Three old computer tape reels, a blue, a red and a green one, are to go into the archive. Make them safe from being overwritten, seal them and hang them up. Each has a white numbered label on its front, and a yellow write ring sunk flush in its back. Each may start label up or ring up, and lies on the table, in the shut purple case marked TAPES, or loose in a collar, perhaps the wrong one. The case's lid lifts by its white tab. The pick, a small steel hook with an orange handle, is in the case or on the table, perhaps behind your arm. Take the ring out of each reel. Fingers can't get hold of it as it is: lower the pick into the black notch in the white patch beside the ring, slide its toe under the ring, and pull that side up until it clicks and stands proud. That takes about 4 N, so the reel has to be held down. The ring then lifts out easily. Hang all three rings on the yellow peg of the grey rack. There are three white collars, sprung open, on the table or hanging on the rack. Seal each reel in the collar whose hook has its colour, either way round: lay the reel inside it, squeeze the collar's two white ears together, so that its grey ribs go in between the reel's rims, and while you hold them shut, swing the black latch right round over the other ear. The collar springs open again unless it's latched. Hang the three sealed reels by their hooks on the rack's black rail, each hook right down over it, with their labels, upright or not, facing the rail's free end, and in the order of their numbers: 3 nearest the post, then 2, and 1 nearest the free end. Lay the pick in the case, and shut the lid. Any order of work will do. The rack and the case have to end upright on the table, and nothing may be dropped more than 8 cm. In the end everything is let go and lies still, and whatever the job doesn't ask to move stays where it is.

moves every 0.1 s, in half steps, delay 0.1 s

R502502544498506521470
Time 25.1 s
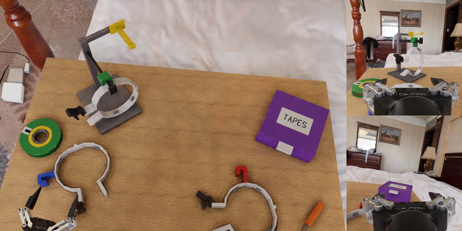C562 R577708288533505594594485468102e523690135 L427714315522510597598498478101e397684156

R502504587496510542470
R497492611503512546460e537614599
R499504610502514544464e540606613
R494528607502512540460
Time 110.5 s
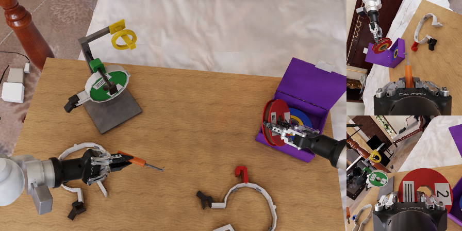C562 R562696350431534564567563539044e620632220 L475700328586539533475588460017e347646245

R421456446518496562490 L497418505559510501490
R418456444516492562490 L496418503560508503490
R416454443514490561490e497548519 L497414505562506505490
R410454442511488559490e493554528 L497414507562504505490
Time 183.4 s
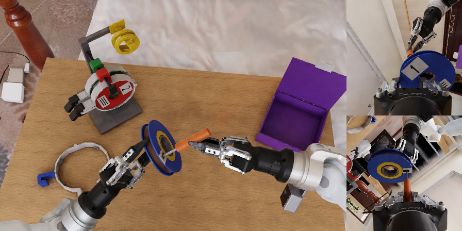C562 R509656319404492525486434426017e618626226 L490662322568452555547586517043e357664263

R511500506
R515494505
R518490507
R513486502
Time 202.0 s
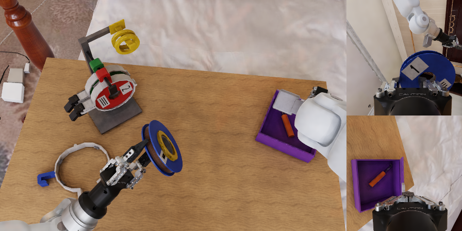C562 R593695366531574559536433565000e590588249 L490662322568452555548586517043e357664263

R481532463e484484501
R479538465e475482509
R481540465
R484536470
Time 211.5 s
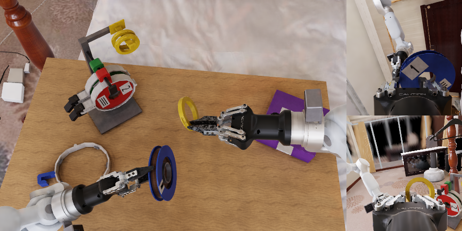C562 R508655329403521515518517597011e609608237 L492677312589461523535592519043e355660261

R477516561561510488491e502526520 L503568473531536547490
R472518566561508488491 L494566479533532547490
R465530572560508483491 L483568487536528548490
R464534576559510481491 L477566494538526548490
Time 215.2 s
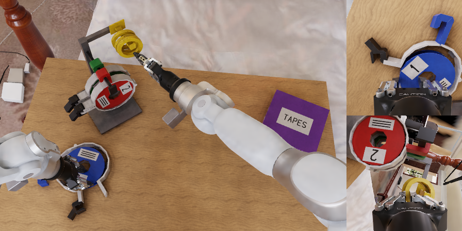C562 R473695405433513574470405490011e568640286 L439742328528595513455501589043e366613274

R502510502e507520497 L494502501
R504504501 L496502501
hold
hold
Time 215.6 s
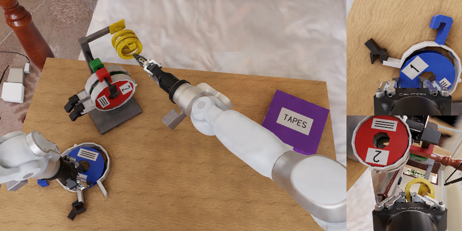C562 R473696406433513573470405489011e569643285 L439742328528595513455501589043e367611274

hold
hold
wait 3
R500500500500500500514 L498500500500500502514
R500500500500500500513 L496500503500500502510
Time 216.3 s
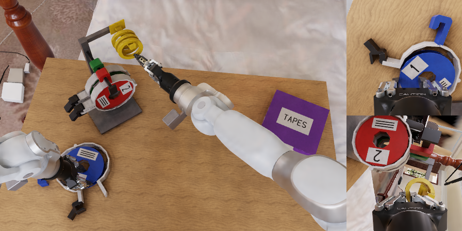C562 R474696406434513574470405490011e569643285 L439743328528595513455501589043e367611275

R500500500500500500510 L498500502500500500507
Le507490503
R519498480 Le511486504
R535496459
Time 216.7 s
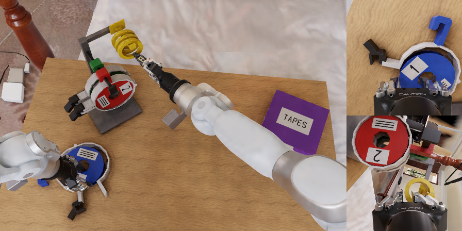C562 R474696405434513574470405490021e570642285 L438743328527595513455501589052e368610275

R533486429503490485500
R514480404505478473500e568438461
R490488394505476471492e554444463 Le515482505
R471506389503476475492 Le518480507
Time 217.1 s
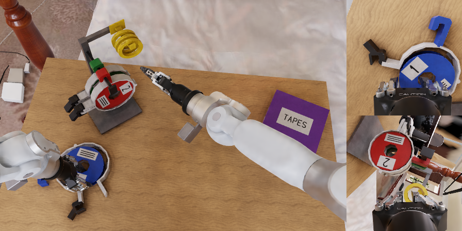C562 R480695390430521568459410484021e581634279 L439743328528595513455501589052e369609275

R452522387502476479491 L487468496502502502500
R458528394502480479495 L480436490
R454536397503480481500 L488426488510520508505
R452538399501480484500e509498494 L491434487517538517505e529424470
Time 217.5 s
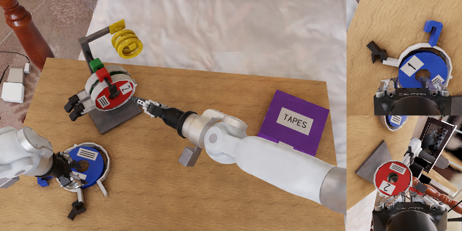C562 R472700369424531557448418475012e585627275 L436734328526595515458498591052e369603271

R453544401501482485500e507508497 L501452484519548523510e550418486
R451542401502484487500 L501466484519552527507
R450548399502482487495 L506480478517552527511
R450550398502480487495 L510484476516552530507
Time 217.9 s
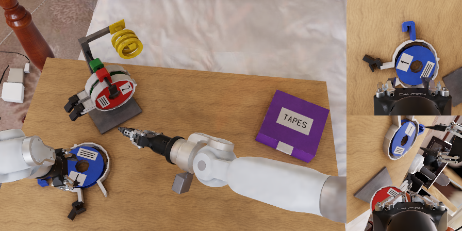C562 R463709349421538548443425467011e585627275 L435725328516596522493479597063e376590267

R453550405502482487500 L511492473514552530511
R451552403502482487500e484520513 L514496475512552530507
R453554403502482487496e483528516 L514504475510550533510
R453556403500484490500 L513510473508550533507
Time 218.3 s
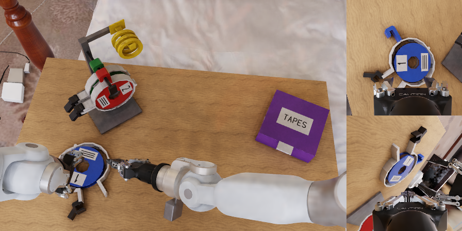C562 R454720331420545539441432458002e581628278 L437723325503595530535471589075e389581270

R453556403502482489500 L512518469507552535510
R455562403502480489500 L511522470505550538506
R458564406502480489500e467540520 L511528470503550538506
R462564405502480489500e471550518 L509530472501550538500
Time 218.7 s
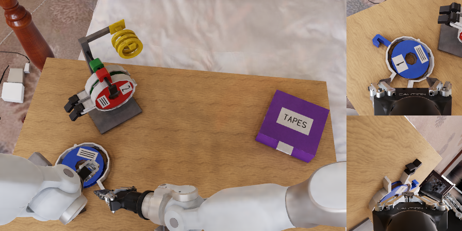C562 R445731312419550530442438448000e574633283 L440725322491592538571479567085e409576277

R477538441499490494500 L507534470500548541500
R490512478 L505538473498548541500
L500526478497528525500e569518521
Re506508497 L491510487496508509500e514508508
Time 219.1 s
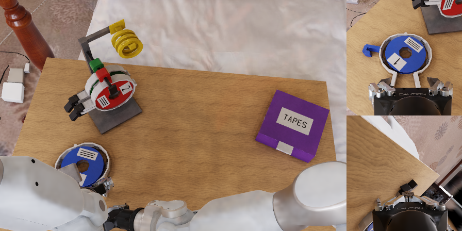C562 R441738302419554525443440444000e571638284 L443731319482588544592499540087e431578284

Re506508497 L491502494
L491502494
L489500496
L489500496
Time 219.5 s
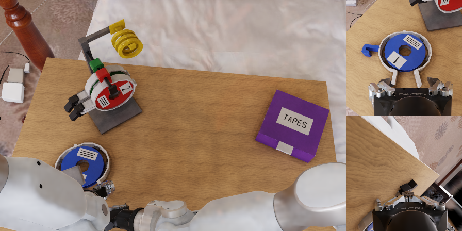C562 R441738302419553525443440444000e572639284 L443732318482588543593501538087e432579285

L493500497
L495500497
hold
hold
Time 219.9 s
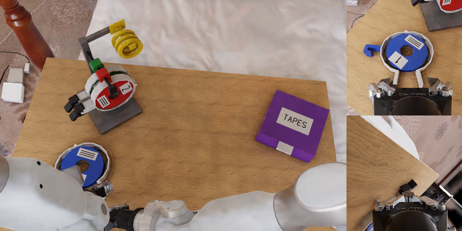C562 R441738302419554525443440445000e572639284 L442732318481588543592502538087e433579285

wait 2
L497518505
L494532509500498502500
L494534511
L500520510e492524522
L498516511e489518516
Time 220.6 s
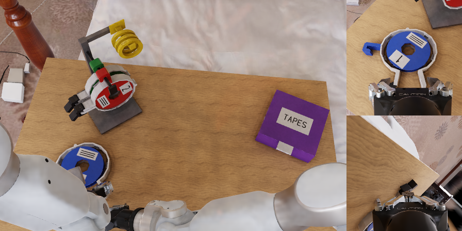C562 R441738302419554525443440445000e572639284 L440736319479588543592503539087e434583289

L500516510
L500516510
L500510508
L500508508
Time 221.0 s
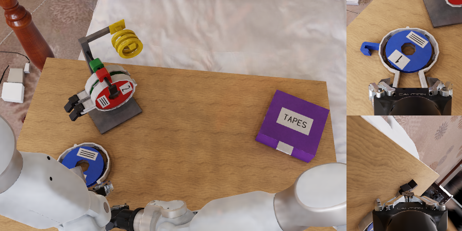C562 R441738302419554525443440445000e572639284 L440739320479588542592503539087e433586291

L498510509
L498514509
L498512509
L500506508502500498460
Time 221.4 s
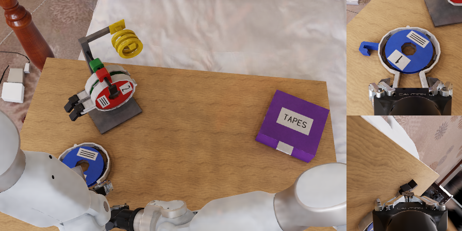C562 R441738302419554525443440445000e572639284 L439741321479588542592503539087e433588293

L501502506502500498460
L500502502500500500460
L502502500500500500460
L502502502500500500460
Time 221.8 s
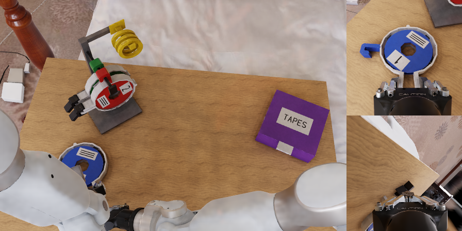C562 R441738302419554525443440445000e572639284 L439742322480588543592502539041e433588293

L502502502500500500466
L502500502500500500480
L502500502500500500480
L502500500500500500480
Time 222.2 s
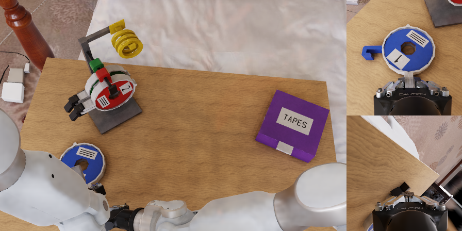C562 R441738302419554525443440445000e571639284 L439742322480588543592502539020e433589293

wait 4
R475512507
R450524514
R445526510
R457528510e482558503
R487526498e511554492
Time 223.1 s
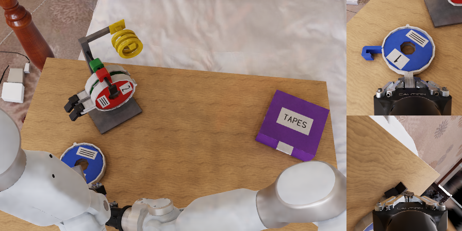C562 R432740305419552525444440443000e566644286 L439742322480588543592502539020e433589293

R514522487
R531520480
R534520475
R538520474e539516480
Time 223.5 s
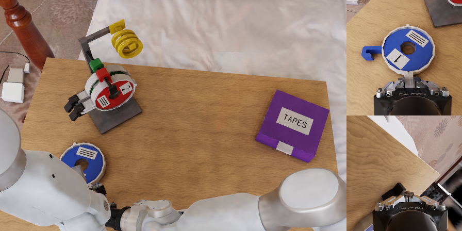C562 R433741304418551526444439444000e569650285 L439742322480588543592502539020e433589293

R540520474e543516478
R539518480
R537518483
R536510497
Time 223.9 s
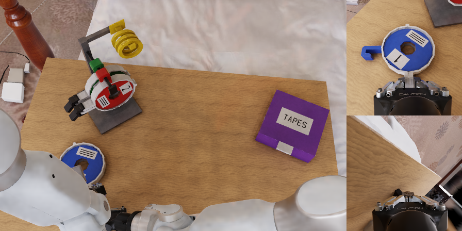C562 R440743302419553526443440444000e575651281 L439742322479588543592502539020e433589293

R534502506
R529498513
R528498517
R524498522e520498488
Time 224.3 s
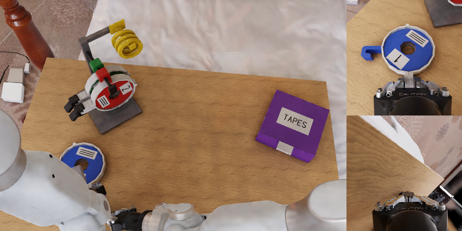C562 R446744302419553525443439445000e580650279 L439742322479588543592502539020e433589293

R523500526e518500488
R511498516
R504498509
R514488497
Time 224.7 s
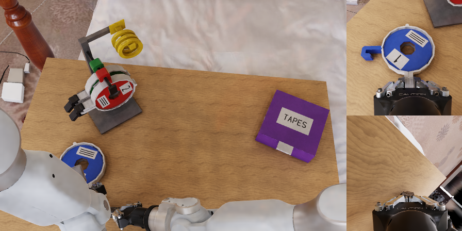C562 R449744305419554524443439444000e583649277 L440742322480588543592502539020e433589293

R526478489
R540468484
R547464481
R530478488
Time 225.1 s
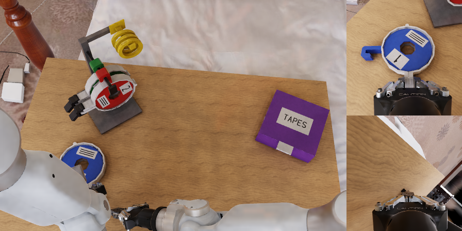C562 R456740303420554525442440445000e588646274 L440742322480588543592502539020e433589293

R509492494
R499498494
R499498496
R497498496
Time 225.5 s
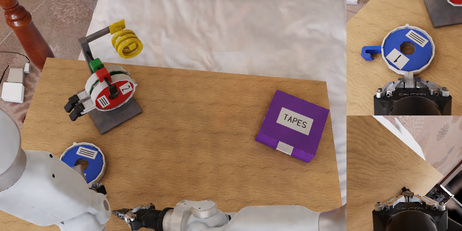C562 R458738302419554525442440445000e592643271 L440742322480588543592502539020e433588293

R498498498
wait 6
R540486496500498500514 L498472500
R580474493500498500514 L498444500
R604470499502502500526 L504416509
R600470493500502500518e575472411 L507404513
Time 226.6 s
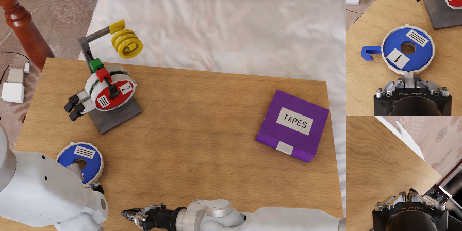C562 R468735301419553524444440444013e598639264 L439735320479589541592504539020e431582287

R600470493500502500525e571476403 L514392518507500497490
R599468496500502500518 L514384522509498494490e441430401
R599468496500502500525 L524384532514494489490e428448408
R601468495502502500518 L534386540521488482490
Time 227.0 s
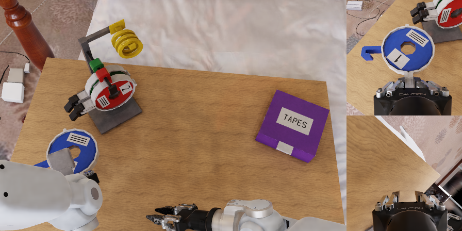C562 R488728299419553524444439444042e611633246 L440715322480588544591501541020e423568270

R601470497502502500525 L542400549529478470490
R599468497500502500517e536502389 L543414557536470463490
R562482505500504500511e521510429 L540438551535466457490
R523494512 L539454546530464454490
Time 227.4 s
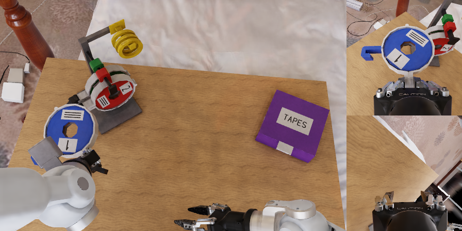C562 R507723297419553524444439444068e619630227 L447696332488580558579472554020e410564260

L532472539524460453490e452532527
L532478539521462451490e503508516
L526482540521462451490
L520486539518460454490
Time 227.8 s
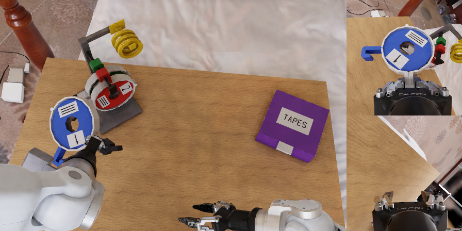C562 R508722298419553525443439444070e619631224 L453692338497572569545439566020e402569264

L520494531513460451490e476534537
L523490536515462448490e480534534
L519494535513462449490
L517496534511462449490
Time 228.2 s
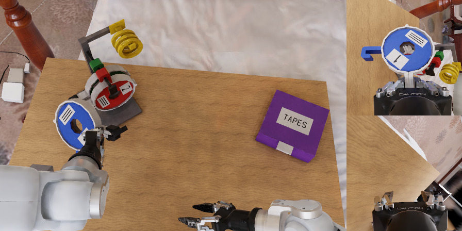C562 R508722298419553525443439444070e619631224 L456692344500566575499425566020e398576271

L516498532508462448490e493528530
L516500532508462446490e493530530
L510498533510462447490
L510504529508460446490
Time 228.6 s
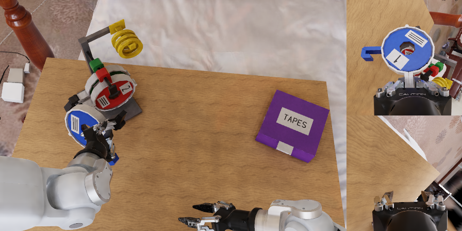C562 R508722298419553525443439444070e619631224 L459693348503562578453432556020e394584278

L509506527506462446490
L511504526506462446490
L507506525506462446490
L509508525508464446490
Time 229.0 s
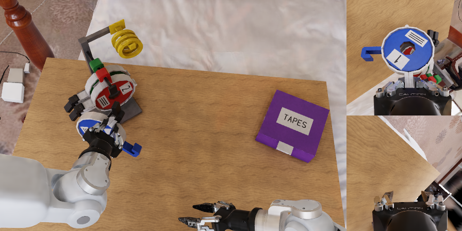C562 R508722298419553525443439444070e619631224 L462696352504558582417456535020e389595285

L503510524506464444490e472570526
L502512522506464444490e474572521
L500512522508464444490
L504514522508466444490
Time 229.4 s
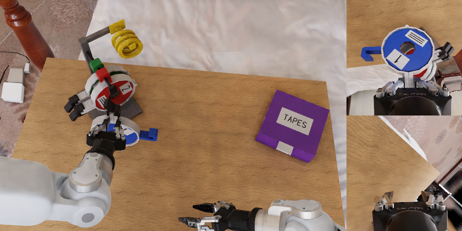C562 R508722298419553525443439444070e619631224 L463699356505552585401494510020e384610290

L500514520507466442490
L502512522507468442490e449646499
L502516520509470441490e425728471
L489524516507466440490
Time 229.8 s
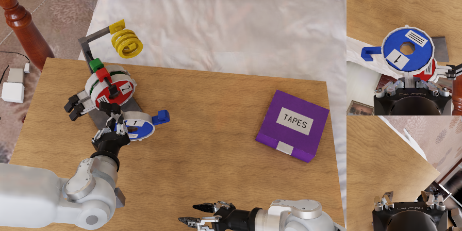C562 R508722298419553525443439444070e619631224 L466702359506545589407534490020e379633291

L489526516508466437490
L489520518512468437490e504756381
L485526517518468433490e535762339
L479530516521468431490e573752305
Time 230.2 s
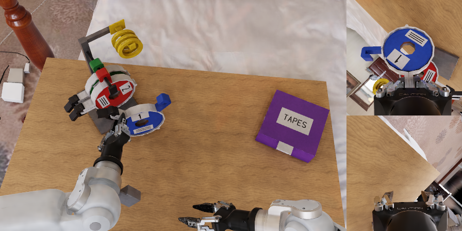C562 R508722298419553525443439444070e619631224 L467705362506535594431569479020e375680274

L466540517526468432490e606724274
L458548514527470436490e634674273
L458550514524474445490
L468536516527478450490
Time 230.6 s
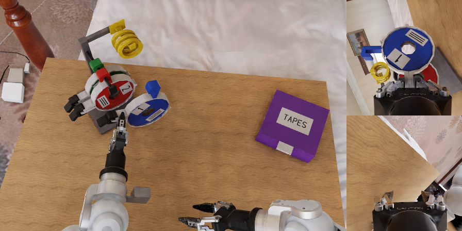C562 R508722298419553525443439444070e619631224 L466709365502513599473596488020e394718237

L458524534522484465490e596536427
L446522549514488475490
L431506556508492488490
L435498553e516504509
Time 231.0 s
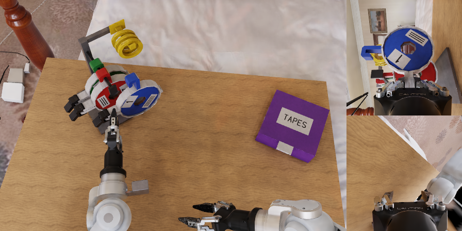C562 R508722298419553525443439444070e619631224 L459714372495499600498600501020e411726223

L458490534e515504503
L480494512
L498498502
L498496502
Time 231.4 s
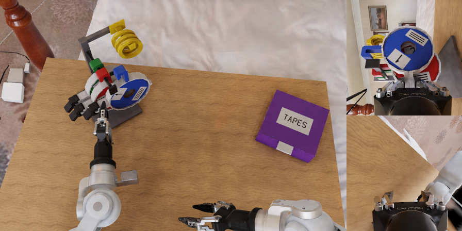C562 R508722298419553525443439444070e619631224 L452713377494499600498600501020e412726223

L498496502
L498496502
L498496502
L498496502
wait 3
L495500497500498498490
L490502492
L490502490
L490502490500498498490e519504480
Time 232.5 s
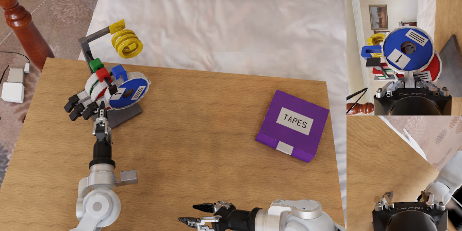C562 R508722298419553525443439444070e619631224 L451713376493498600498600501020e413726223

L488502490e522504477
L490502490500496498490
L488500492
L490500492
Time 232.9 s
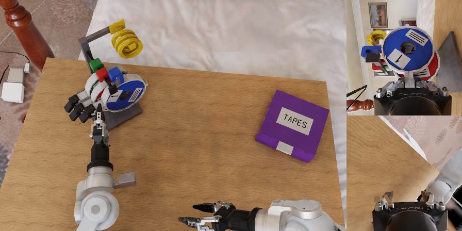C562 R508722298419553525443439444070e619631224 L449713375492499600499600501020e415727220

L490502492
L488502490
L488500490
L488500492
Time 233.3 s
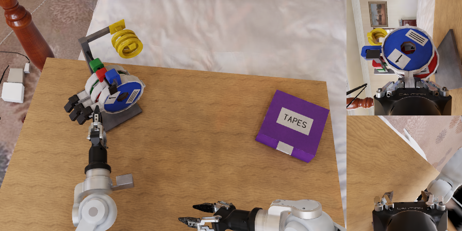C562 R508722298419553525443439444070e619631224 L447714373491499600499600501020e415727218

L490500492
L490504492
L491504494
L493508495
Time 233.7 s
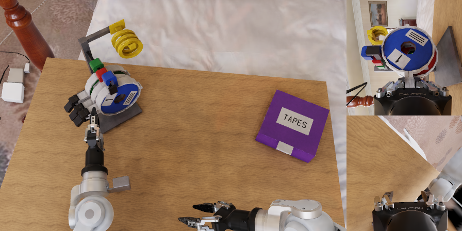C562 R508722298419553525443439444070e619631224 L445714372491499600499600501020e413726216

L495510495
L497514496
L498518498
L500518498
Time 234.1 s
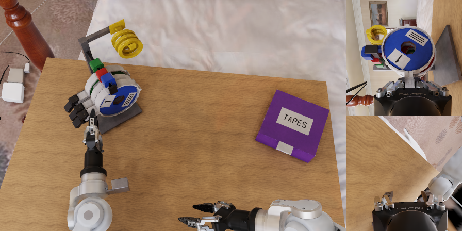C562 R508722298419553525443439444070e619631224 L444715372491498600499600502020e413726215

L500514498
L500512498
L500512498
L500510498
